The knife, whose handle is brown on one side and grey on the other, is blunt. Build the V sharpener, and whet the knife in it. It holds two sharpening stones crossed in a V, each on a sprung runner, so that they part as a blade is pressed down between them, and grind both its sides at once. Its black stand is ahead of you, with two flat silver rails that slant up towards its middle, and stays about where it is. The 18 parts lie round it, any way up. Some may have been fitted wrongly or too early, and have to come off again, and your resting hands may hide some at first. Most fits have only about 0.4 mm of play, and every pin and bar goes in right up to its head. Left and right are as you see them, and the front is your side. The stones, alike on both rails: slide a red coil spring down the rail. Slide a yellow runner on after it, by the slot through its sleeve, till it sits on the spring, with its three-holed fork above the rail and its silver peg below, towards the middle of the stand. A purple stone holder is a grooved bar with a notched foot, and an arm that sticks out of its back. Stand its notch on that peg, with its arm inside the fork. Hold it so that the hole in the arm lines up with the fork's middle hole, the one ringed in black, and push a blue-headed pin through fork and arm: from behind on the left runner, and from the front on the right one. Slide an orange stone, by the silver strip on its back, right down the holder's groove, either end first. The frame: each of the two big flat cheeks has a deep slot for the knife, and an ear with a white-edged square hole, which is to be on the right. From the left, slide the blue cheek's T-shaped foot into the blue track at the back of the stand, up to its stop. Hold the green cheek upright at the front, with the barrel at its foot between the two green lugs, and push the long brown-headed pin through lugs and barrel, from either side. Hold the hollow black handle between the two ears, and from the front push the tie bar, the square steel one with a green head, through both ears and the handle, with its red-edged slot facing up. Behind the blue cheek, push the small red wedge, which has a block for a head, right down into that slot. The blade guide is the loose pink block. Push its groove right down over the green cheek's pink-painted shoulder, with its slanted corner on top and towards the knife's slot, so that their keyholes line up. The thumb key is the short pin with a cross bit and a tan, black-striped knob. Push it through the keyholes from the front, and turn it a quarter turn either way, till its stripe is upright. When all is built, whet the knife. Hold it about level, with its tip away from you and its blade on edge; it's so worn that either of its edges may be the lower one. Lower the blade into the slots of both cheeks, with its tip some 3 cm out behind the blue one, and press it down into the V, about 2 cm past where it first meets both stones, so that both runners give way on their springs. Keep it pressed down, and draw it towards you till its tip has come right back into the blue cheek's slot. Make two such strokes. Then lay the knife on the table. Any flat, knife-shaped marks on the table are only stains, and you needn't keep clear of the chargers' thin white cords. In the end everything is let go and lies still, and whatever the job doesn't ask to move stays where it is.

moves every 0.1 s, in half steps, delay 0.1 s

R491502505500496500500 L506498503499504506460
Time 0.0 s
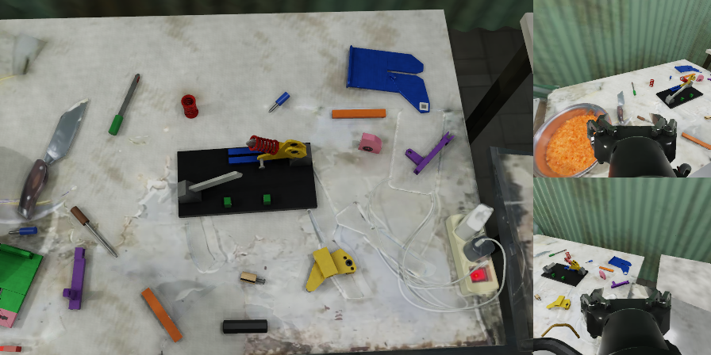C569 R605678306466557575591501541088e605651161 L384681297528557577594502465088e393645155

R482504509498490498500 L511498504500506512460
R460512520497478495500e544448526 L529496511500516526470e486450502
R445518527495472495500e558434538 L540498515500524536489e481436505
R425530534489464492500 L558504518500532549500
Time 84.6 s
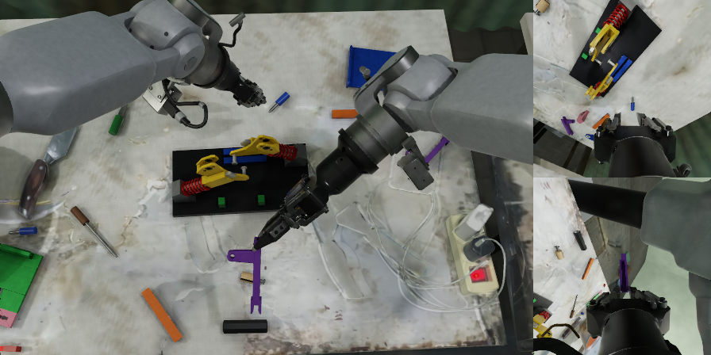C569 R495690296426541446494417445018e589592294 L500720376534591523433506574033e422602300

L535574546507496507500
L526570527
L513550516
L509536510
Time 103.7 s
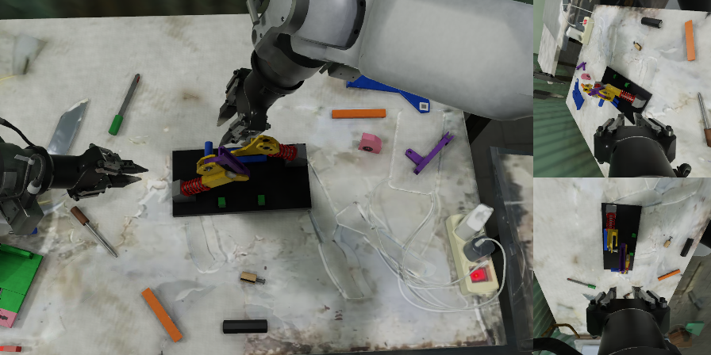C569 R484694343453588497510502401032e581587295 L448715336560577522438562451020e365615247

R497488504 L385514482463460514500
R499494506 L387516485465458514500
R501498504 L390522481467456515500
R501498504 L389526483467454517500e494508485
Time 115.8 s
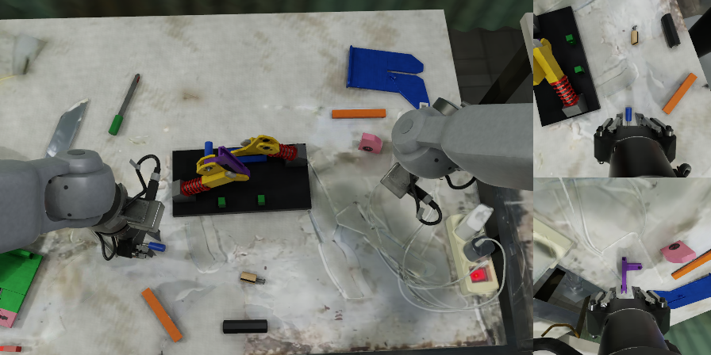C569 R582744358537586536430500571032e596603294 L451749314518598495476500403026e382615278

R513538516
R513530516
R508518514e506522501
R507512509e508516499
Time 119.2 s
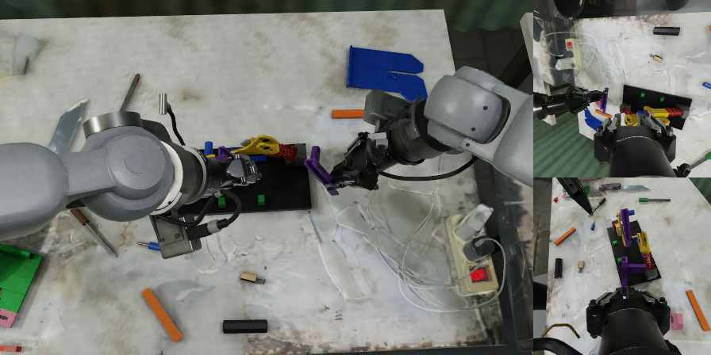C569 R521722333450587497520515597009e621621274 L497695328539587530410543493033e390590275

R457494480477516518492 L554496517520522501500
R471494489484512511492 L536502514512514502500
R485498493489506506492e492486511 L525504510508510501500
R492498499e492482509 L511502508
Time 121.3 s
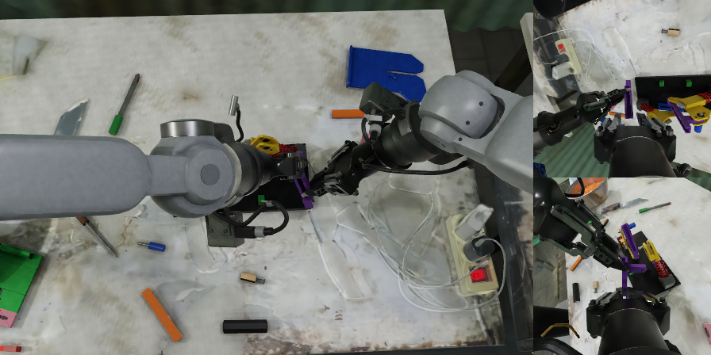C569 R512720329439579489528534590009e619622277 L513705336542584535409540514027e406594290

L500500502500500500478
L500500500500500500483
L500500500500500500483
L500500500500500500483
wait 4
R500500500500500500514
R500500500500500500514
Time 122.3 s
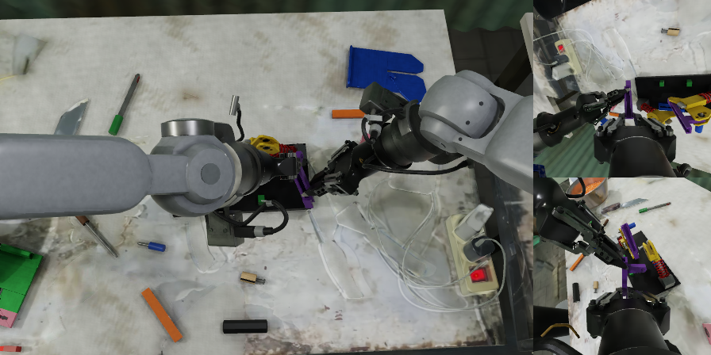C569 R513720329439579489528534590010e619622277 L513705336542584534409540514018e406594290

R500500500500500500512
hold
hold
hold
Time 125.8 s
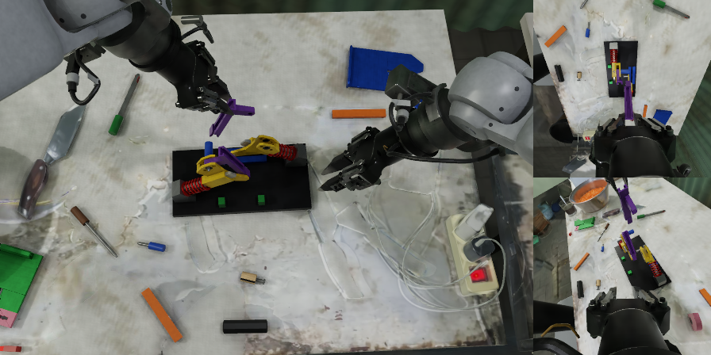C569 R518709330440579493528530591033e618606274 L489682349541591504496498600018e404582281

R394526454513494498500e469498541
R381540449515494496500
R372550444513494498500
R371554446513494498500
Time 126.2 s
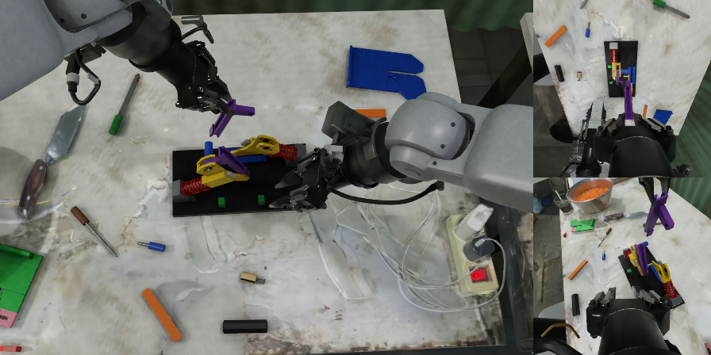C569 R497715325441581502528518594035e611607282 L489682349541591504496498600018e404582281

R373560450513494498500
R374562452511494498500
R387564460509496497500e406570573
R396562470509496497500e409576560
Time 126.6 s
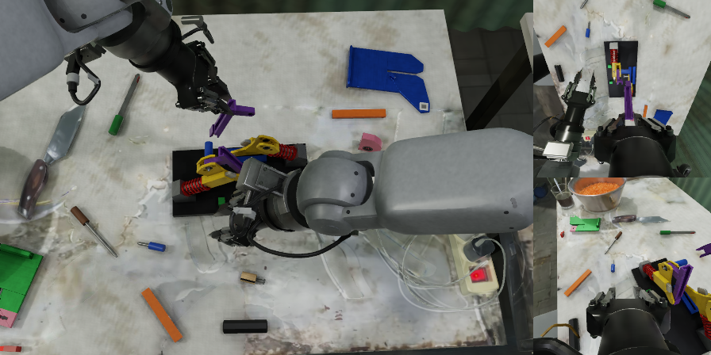C569 R471726317443582508525508596035e594615298 L489682349541591503496498600018e404582281

R420556480507498497500
R435546487504498499500
R460532497
R476522500502500500500
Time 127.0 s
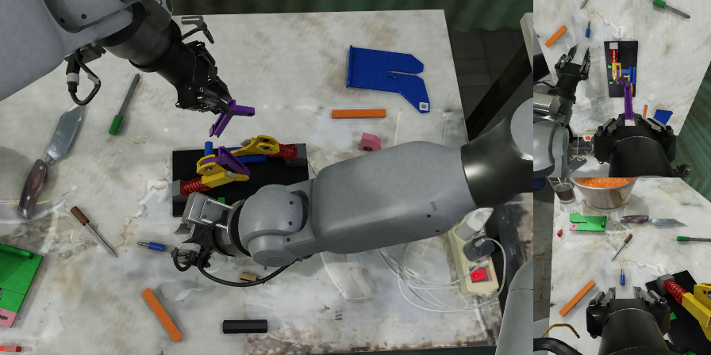C569 R456737313444582511523503597035e579626307 L489682349541591503496498600018e404582281

R489512502
R496504499
hold
hold
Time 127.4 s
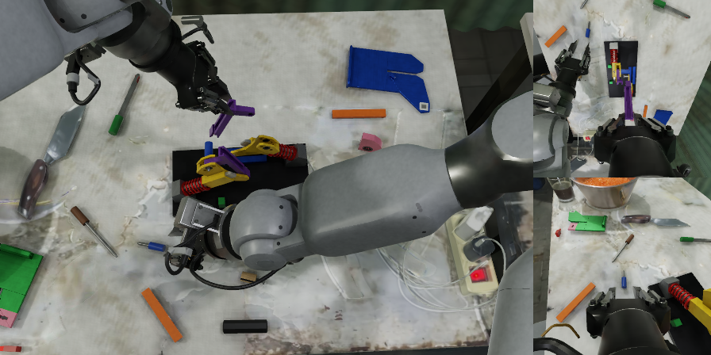C569 R454739313444582511524503597035e575629308 L489682349541591503496498600018e404582281

R493510503
R487520504
R479532505500502500500
R476542508
R479540506
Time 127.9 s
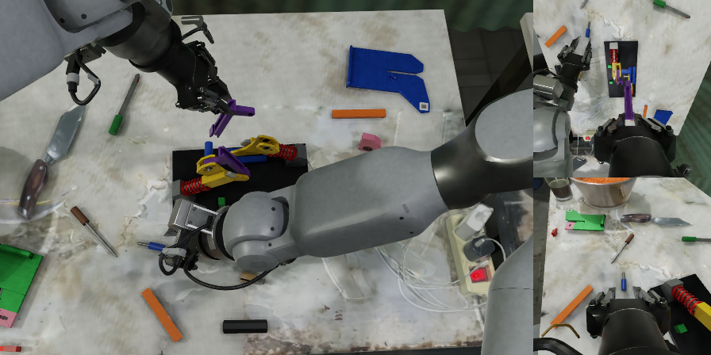C569 R450743314444582512524502597035e572632309 L489682349541591503496498600018e404582281

R483532507e488542500
R487522504e496536497
R490514498
R494506499500500500466
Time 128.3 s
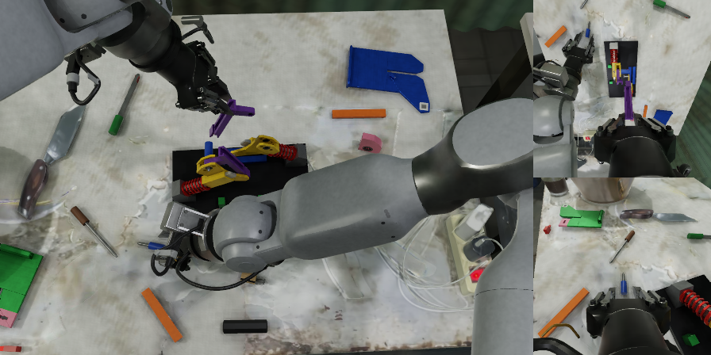C569 R447748315444582512525502597035e569638309 L489682349541591503496498600018e404582281

R498502498500500500465
R500502500500500500476
R500502500500500500489
R500502500500500500489
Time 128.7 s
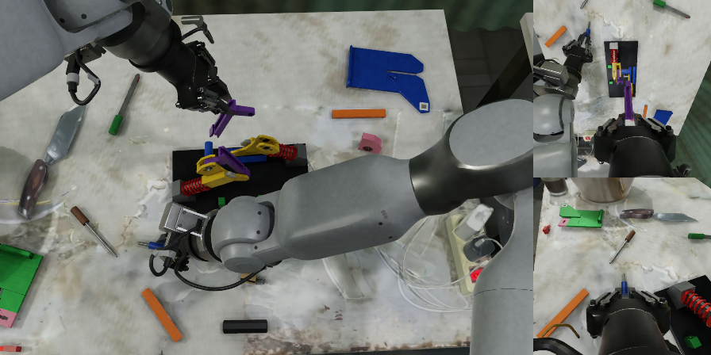C569 R447749315444582512525502597012e569638309 L489682349541591503496498600018e404582281

R500500498500500500489
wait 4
R500488498
R500474500
R507448505499508504490
R515432509497514506490
R535420510494530511490
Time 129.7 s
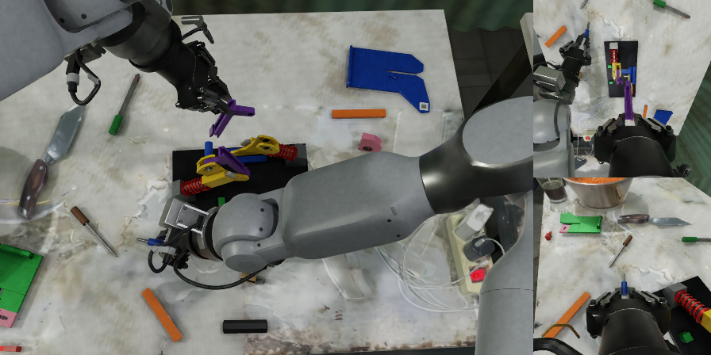C569 R448742316443581514529503596012e573636308 L489682349541591503496498600018e404582281

R548412516493542515490
R563422513488548520490
R566426515488550524490e609530442
R578442517487554528490e612544428 L508500501
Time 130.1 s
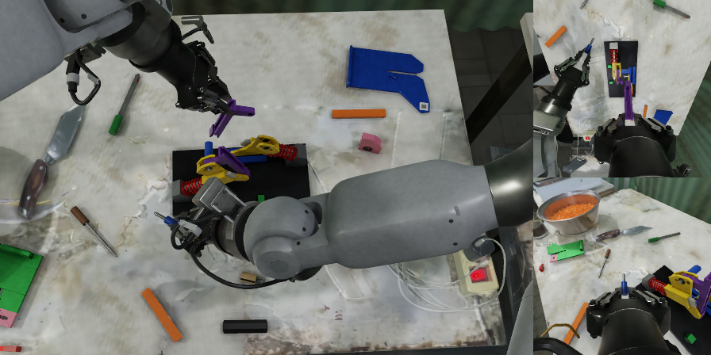C569 R460725322441575528556514581012e590635301 L489682349541591503496498600018e404582281

R577450515484554532490 L514502502
R580462518484552534490 L524530502
R581464522486552536490 L530556503
R584476520485550540490e582536398 L529580497
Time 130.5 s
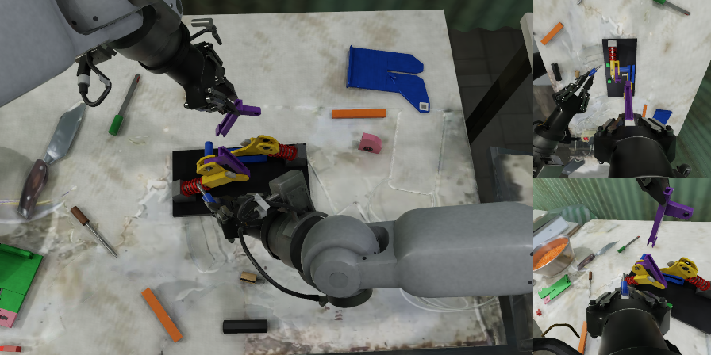C569 R478715328439565546577537552012e610642285 L492686350540591504496497600018e406584283

R582478520485550542490e573534395 L527586495
R580490520485546542490 L521576494
R570494518489540541490 L515564492
R558504516490532533490 L509542497
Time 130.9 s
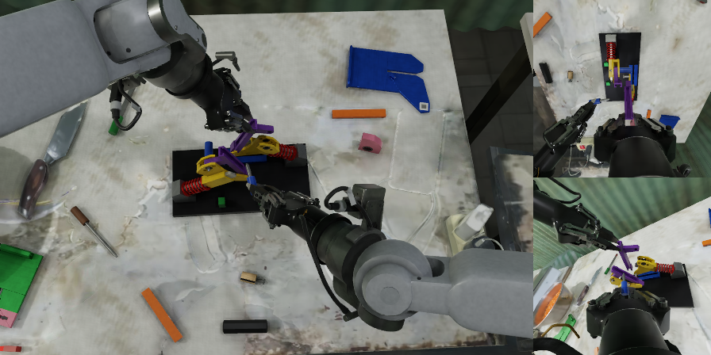C569 R495711334440551561574564519012e624646267 L497702350541591504496498600018e409590290

R543508511491524529490 L502528498
R529508509495516519490 L502512502
R523514508496512510490 L500504500
R509504506499506506490
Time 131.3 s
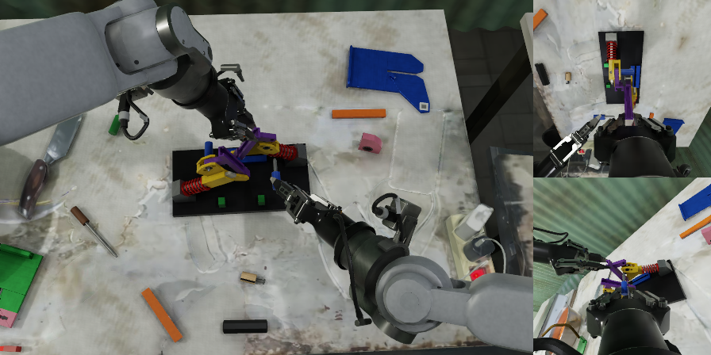C569 R504712336442544568564577505012e628647258 L498707349541591503496498600018e410593292

R504502503e502508490
hold
hold
hold
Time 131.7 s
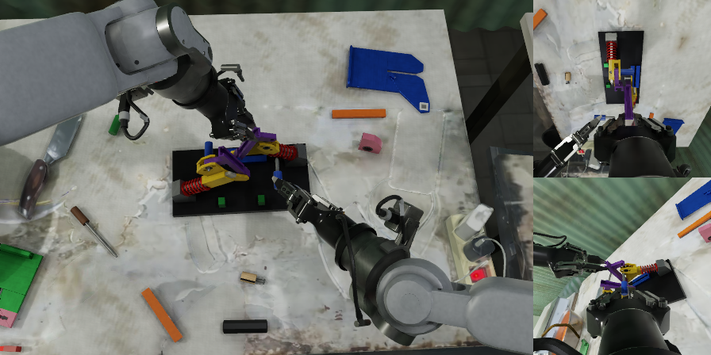C569 R504712336442543569562578503012e628648257 L498707349541591503496498600018e410593292

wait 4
L498502502502502502490
L496504501
hold
hold
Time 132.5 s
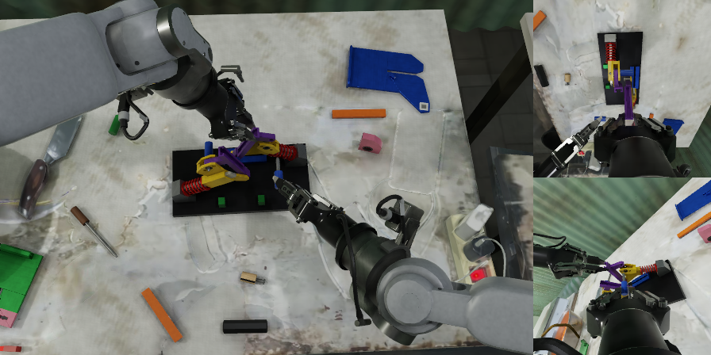C569 R504713336442543569562578503012e628648257 L497707349540592504497498600018e410593292

L500504500
L498508502
L496512501
L496514501
L496514501
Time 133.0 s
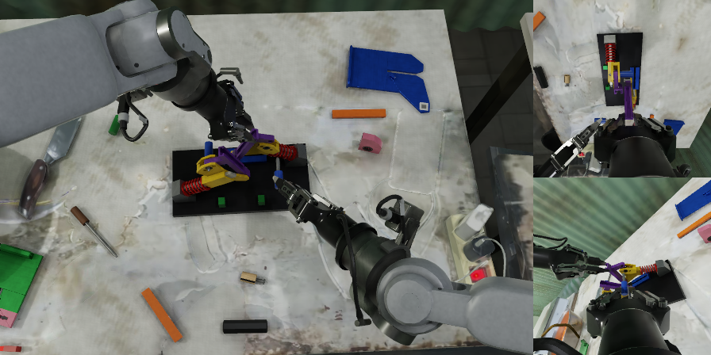C569 R504713336442543569562578503012e628648257 L497708349540592504497497600018e410594292

L496514501
L494514501
L494514501
L494512501
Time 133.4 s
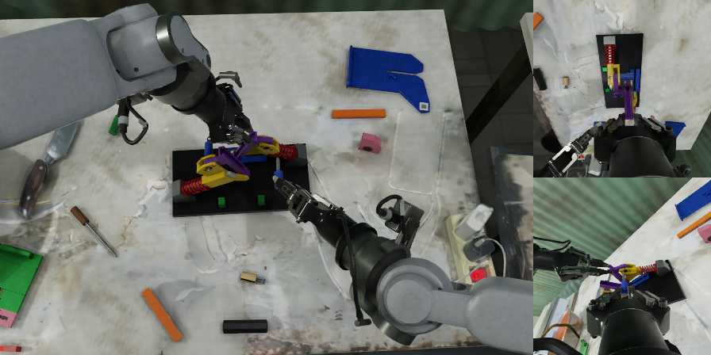C569 R504713336442543569562578503012e628648257 L496710349540592504497497600018e410595292

L496512501
L498508502
L498504502
hold
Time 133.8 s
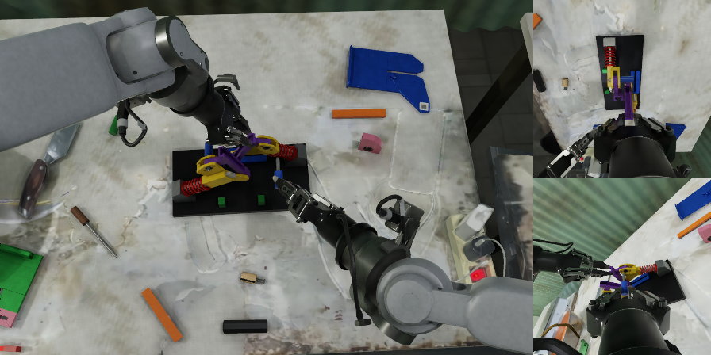C569 R504713336442543569562578503012e628649257 L496712349540592504497497600018e410595293

hold
R495508503
R489514506
R481524515
R476530522
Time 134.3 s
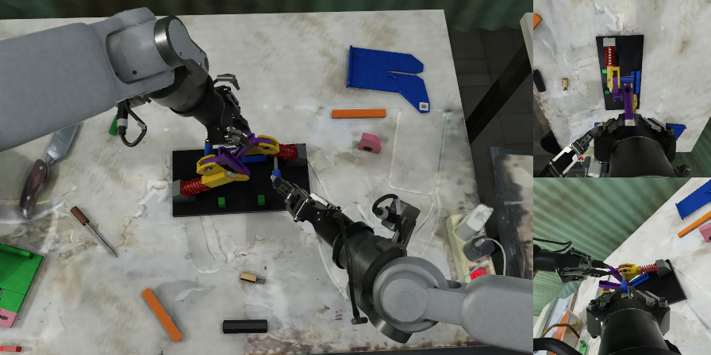C569 R503714338442543569562578504012e627650259 L496712349540592504497497600018e410596293

R482524521
R491514519
R496506510
R495500503e498510498
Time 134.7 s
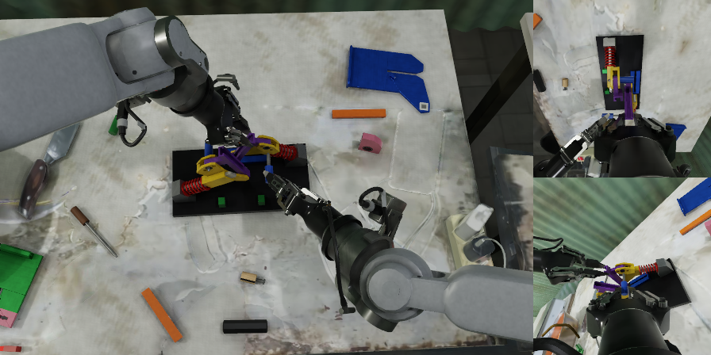C569 R501719341443544569563578503012e624653263 L496712349540592504497497600018e410596293

R496498499e499508494
hold
hold
hold
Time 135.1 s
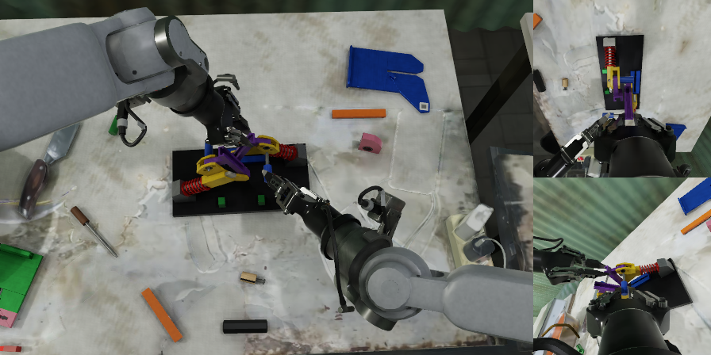C569 R500719342442543569562578503012e624655263 L496712349540592504497497600018e410596293

R500498502
R499498506
R499498508
R498498510
R498496512
R498496512
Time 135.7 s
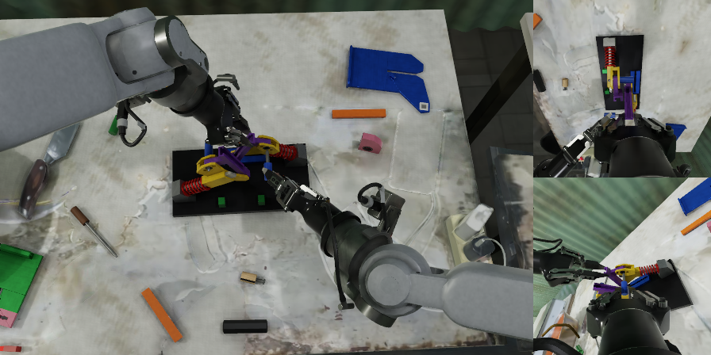C569 R500719343442544569563578503012e624655263 L496712349540592504497497600018e410596293

R496496511
R498494514
R499492518
R501492520
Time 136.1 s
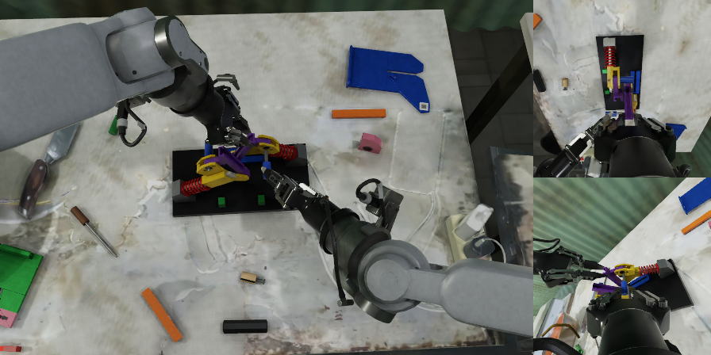C569 R500720343442545568563578503012e624655263 L495712349540592504497497600018e410596293

R503490521
R503488517
R503488517
R505488517
R505488517
R503488517
R503488517
R505488517
R505488517
R503488517
R503488517
R505488517
R505488517
R502492511
R501494504502502500490
R502496500
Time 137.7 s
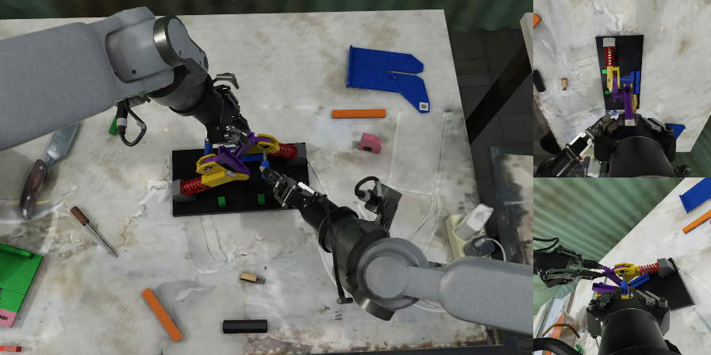C569 R499720344442545568563578503012e623655264 L495712350540592504497497600018e410596293

R501500496500500500490
hold
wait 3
R501492496
R503486494502500500490
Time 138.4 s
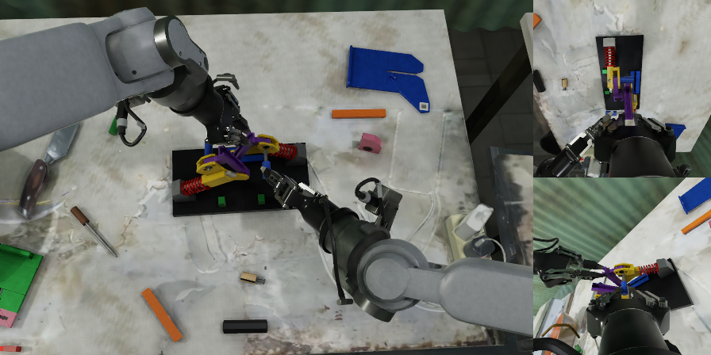C569 R500720343442545568563578503012e623655264 L495712349540592504497497600018e410596293

R503488496
R502494500
R500498502
R499500504
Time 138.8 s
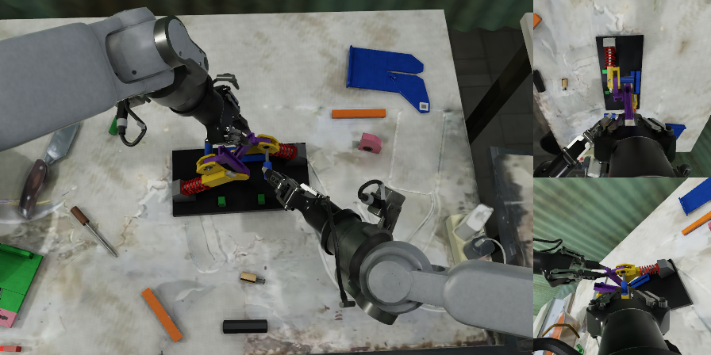C569 R500718343442544568563578503012e624654263 L495712349540592504497497600018e410596293

R499500504
R497498504
R497498504
R497498506
R499498506
R501498506
R501500506
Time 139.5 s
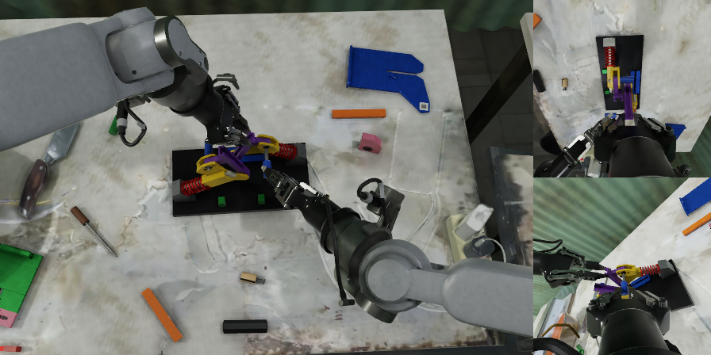C569 R500718343442544568563578503012e624654263 L495712349540592504497497600018e410596293

R501498508
R500498512
R498498514
R500498514
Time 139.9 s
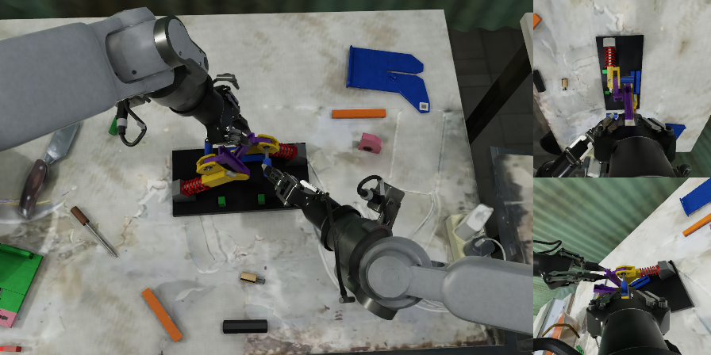C569 R500718344442544568563578503012e624654263 L495712349540592504497497600018e410596293

R500500512
R499500508
R499500504
hold
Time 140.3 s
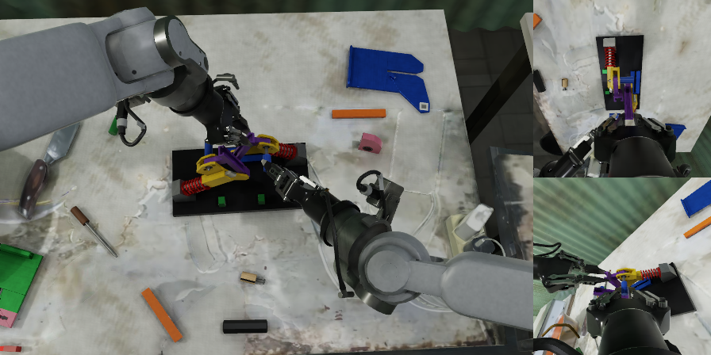C569 R500718346442544568563578503012e623654264 L495712349540592504497497600018e410596293

hold
R500500512 L500500498
R501498520498504500490 L501500496
R503498521 L501500496
R502498514
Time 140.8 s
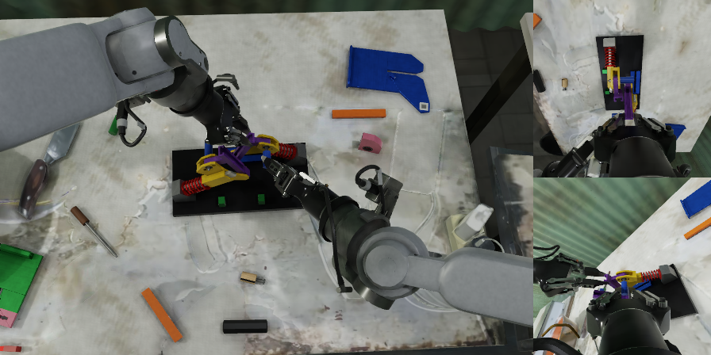C569 R500718348443545569563578502012e623654265 L495712349540592504497497600018e410596293

R502498513
R502500513
R502500511
R501500506
